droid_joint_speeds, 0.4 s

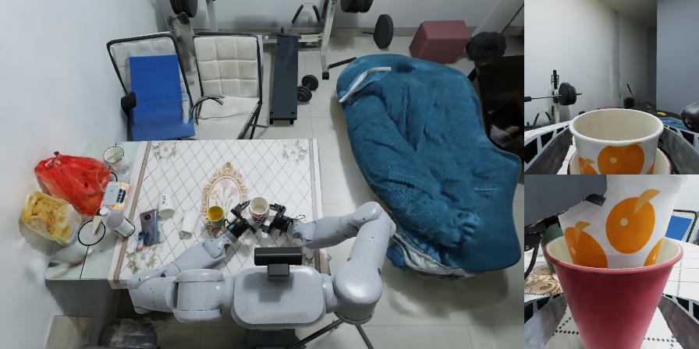R joints -24 -61 -47 -84 67 -44 -16, 387 47 54, 49 84 -22, 86 -51 0, 76. L joints 80 -41 -26 -91 -36 -43 3, 387 52 128, 71 -69 12, -70 -71 1, 76. Camera -103 35 1315, 48 0 -88, -1 -100 -1

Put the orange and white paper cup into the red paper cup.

[0.00, 0.00, 0.00, 0.00, 0.00, 0.00, 0.00, 0.16, 0.00, -0.05, 0.01, 0.10, 0.00, -0.05, -0.03, 0.17]
